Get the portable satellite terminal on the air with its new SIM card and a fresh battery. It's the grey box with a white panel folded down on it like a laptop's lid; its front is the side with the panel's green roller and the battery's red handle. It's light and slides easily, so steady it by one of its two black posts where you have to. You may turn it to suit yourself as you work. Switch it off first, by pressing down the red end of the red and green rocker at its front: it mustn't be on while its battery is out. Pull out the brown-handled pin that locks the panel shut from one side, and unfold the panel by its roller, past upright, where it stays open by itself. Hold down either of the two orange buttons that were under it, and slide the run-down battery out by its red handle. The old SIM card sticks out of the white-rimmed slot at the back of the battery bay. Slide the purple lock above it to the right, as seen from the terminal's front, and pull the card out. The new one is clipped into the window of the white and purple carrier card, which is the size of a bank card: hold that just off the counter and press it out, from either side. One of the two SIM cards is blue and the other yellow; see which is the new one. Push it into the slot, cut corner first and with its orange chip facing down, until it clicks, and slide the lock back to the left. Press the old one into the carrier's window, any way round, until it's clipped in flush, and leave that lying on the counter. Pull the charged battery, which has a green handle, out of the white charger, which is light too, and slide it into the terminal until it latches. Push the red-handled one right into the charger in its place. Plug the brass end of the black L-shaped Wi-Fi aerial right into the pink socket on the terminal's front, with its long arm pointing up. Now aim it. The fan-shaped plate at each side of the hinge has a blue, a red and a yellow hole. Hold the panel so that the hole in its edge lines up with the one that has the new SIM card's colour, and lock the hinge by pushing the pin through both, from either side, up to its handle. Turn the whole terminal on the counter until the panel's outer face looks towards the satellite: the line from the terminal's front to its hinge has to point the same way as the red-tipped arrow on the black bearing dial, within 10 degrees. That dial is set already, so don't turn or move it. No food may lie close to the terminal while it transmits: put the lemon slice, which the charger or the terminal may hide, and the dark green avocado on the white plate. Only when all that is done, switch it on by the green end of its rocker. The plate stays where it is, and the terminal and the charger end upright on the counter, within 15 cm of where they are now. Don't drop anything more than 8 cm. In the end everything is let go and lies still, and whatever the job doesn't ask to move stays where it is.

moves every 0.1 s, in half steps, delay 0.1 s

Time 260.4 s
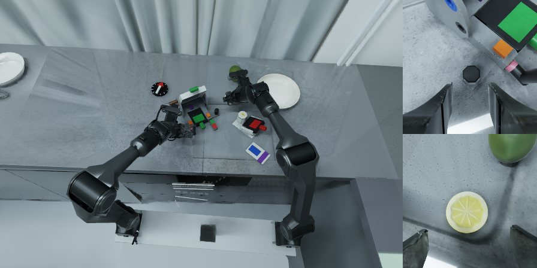C562 R538703408483582554595499532074 L478704370519583552594500467029

hold
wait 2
L501510508
L505518516
L505520518
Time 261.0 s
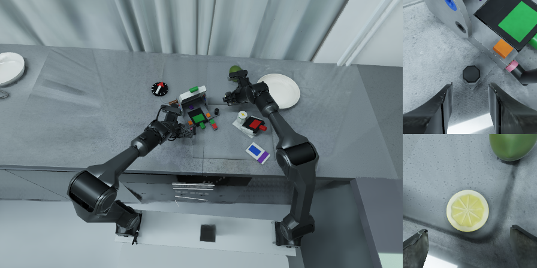C562 R538704408483583554595499532074 L478705370518583552594500467029

L504518518
L501514516502496498500
L501512516
L501512514
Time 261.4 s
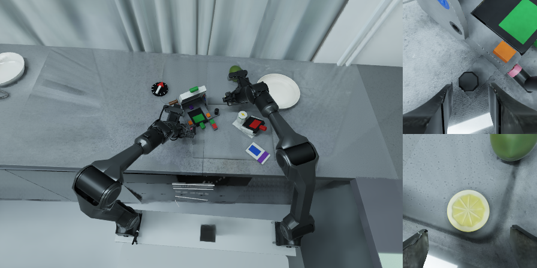C562 R538704408483583554595499532074 L479709372518584551594500467029

L499510512
L499508512
L499508512
L499504508
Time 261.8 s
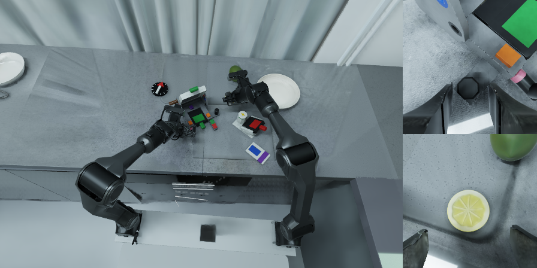C562 R538704408483583554595499532074 L480711374518584551595500468029

L497500506
L496498504
L496496504
L496496504
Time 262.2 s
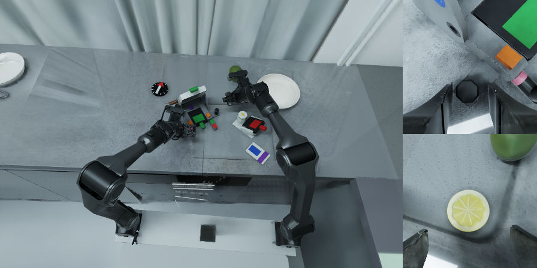C562 R538704408483583554595499532074 L480712374518584551595500468029

L496496504
L496498502
L496498502
hold
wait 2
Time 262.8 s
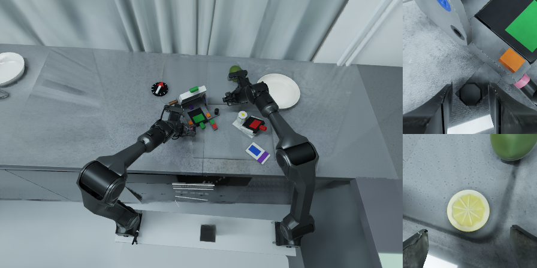C562 R538704408483583554595499532074 L480711375518583552595500468029

hold
L500500498500500500470
L500500498500500500470
L500500498500500500483
L500500498500500500483
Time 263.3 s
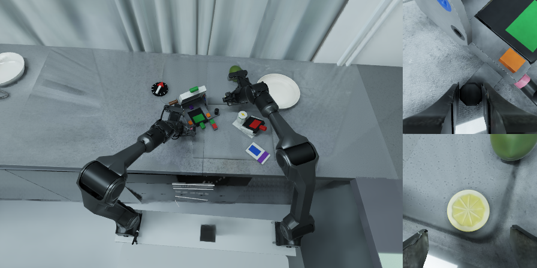C562 R538704408483583554595499532074 L480711375518583552595500468018

L500500498500500500483
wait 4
L493498507500512502490
L485498511500522502490
L481496518502532502490
L483496517502538502490
L488494519502540502490
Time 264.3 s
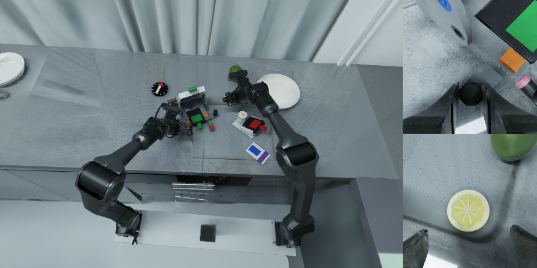C562 R538704408483583554595499532074 L477711376522584551592500461018

L490494521502540502490
L492494525502540500490
L494494525502542500490
L498492524502542500490
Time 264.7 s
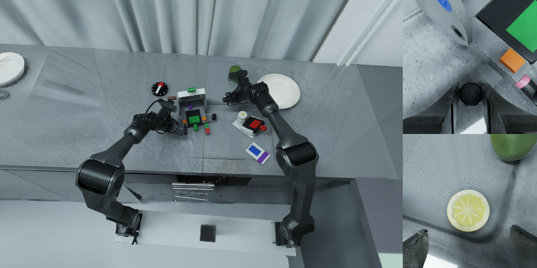C562 R538704408483583554595499532074 L473711379531584545583500444018

L498492524502542500490
L500490526500542498490
L500490524500544498490
L504490522500542498490
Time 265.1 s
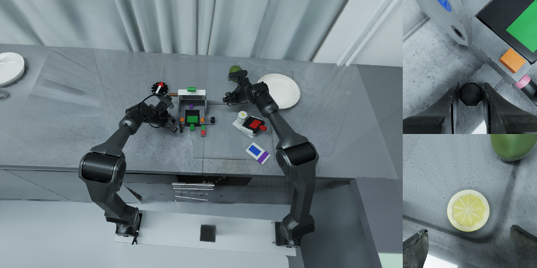C562 R538704408483583554595499532074 L471711385540584538569500427018

L507490515500540496490
L509490509500536496490
L511492507500534496490
L512492505500532496490
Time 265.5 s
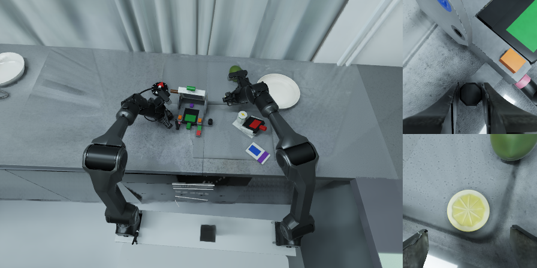C562 R538704408483583554595499532074 L469711389544584532558500418018

L512492505500534496490
L512492501500530496490
L512492495499524494490
L513492489499518494490
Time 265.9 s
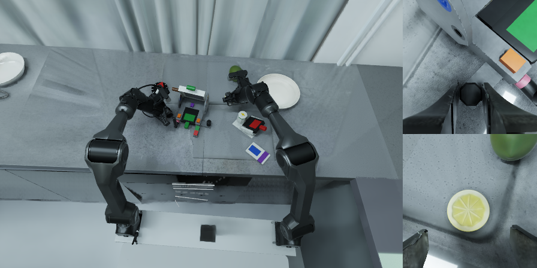C562 R538704408483583554595499532074 L468711392547584526548500412018

L515492487499516494490
L515492487499514494490
L515492487499514494490
L515492491502512496490
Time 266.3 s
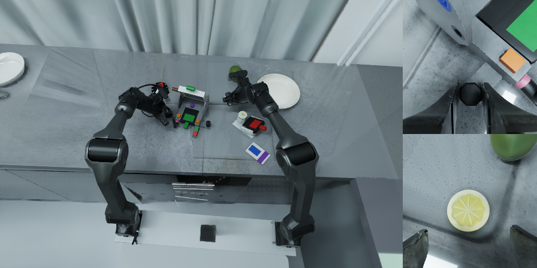C562 R538704408483583554595499532074 L468711392548584525547500411018

L513492493500508496490
L510492497
L508492499
L506494499
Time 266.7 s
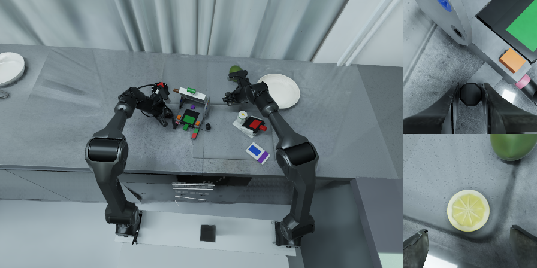C562 R538704408483583554595499532074 L469711391550584523541500409018

L504494502
L504494502
L504494502
L504494500
L504494500
L504496500
L504496502
L504496502
L502496500
L502496500
L502496502
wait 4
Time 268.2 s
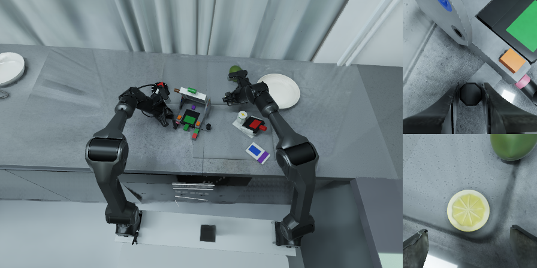C562 R538704408483583554595499532074 L469711390550583522541500409018

R497510512 L500500498502496500490
R492518525 L500504496502492500490
R489526533 L500504496502494500490
R489532535 L498504496
R491532531 L498504498500498500509
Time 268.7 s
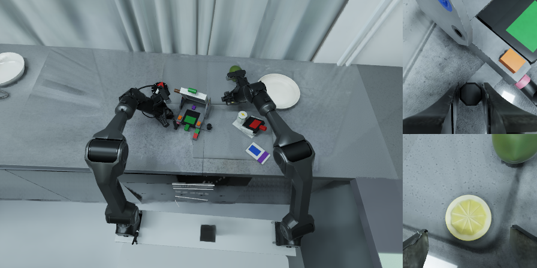C562 R537706411483583553595499532074 L470711390550583523543499410018

R491532531 L498504498
R492528523 L498504498500498500514
R495526516506500501500 L496504496500498502514
R497512512506500503500 L485494493500500502508
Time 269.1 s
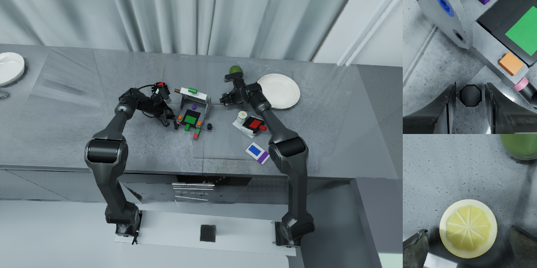C562 R536715414483584552595499532074 L471710390552582525544499410027

R497502508506500501500 L477490488500500504500
R499498506 L475486486
R500498504 L473486486
L475492484498502504500
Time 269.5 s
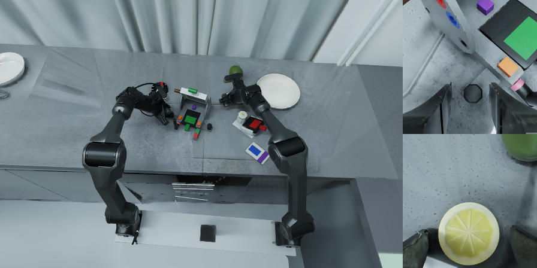C562 R535716415483583553595499532074 L469705390552581528545502411031

L477496488
L479498490
L481502490
L481500490
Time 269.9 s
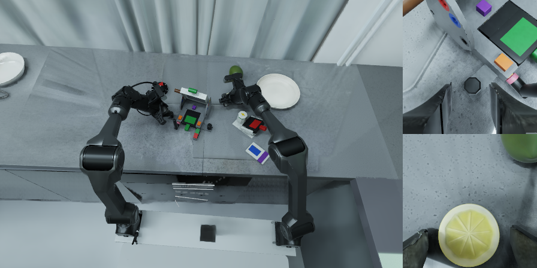C562 R535716415482583554595499532074 L468702389552580529545503411031

L479500492
L481502494
L486508495
L488512497
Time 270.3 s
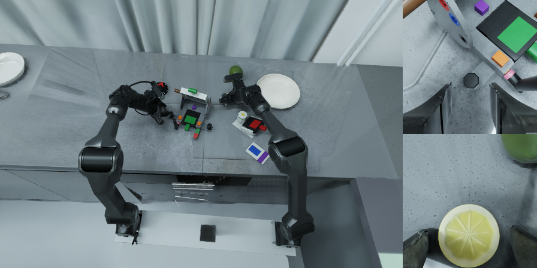C562 R535716416482582554595499532074 L466700388552581528545503411031

L488514497
L490514497
L490514497
L490512499
L494510499
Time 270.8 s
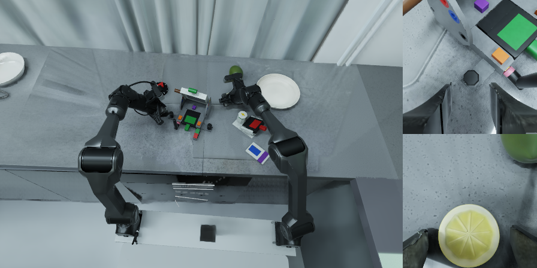C562 R535716416482582554595499532074 L466701388551581528544503410031

L496508500
L500506500
L500506500
hold
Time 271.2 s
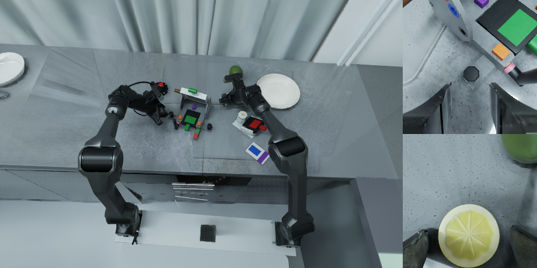C562 R535716416482582554595499532074 L465701387551582527544502410031

hold
hold
hold
R500500500500500500474
R500500500500500500474
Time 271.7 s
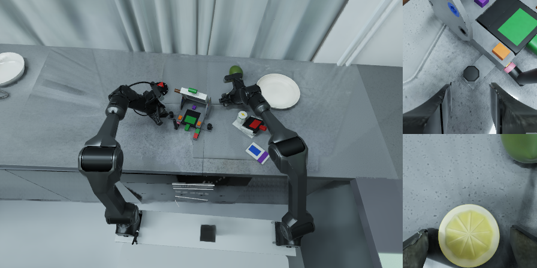C562 R535716416482582554595499532068 L465702387551582527544502410031

R500500500500500500486
R500500500500500500493
R500500500500500500493
R500500500500500500493
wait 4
R502486500
R502470500
R514450499500502500490
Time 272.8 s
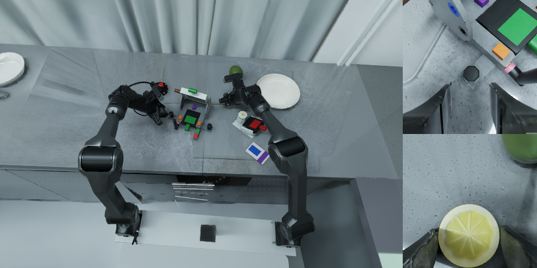C562 R535715415482583554595499533056 L465702387551582527544502410031

R528430500500504502490
R550422500502510502490
R570422500502514502490
R582438499502516502490
